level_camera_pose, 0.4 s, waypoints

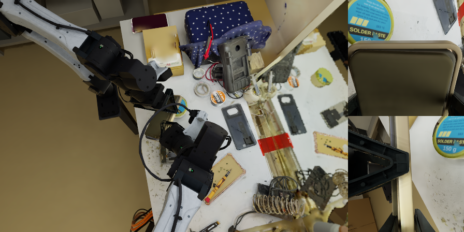R -23 596 144, -45 58 68, 58 77 -27, 16. L -30 605 200, 58 78 -24, 72 -63 -30, 82. Camera 743, 0 96 28, 100 0 0
R494649286455558568558577473016 L493651300558578476572437470082

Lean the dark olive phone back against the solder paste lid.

R494649286455558568558577473000 L493651300558578476572437470098
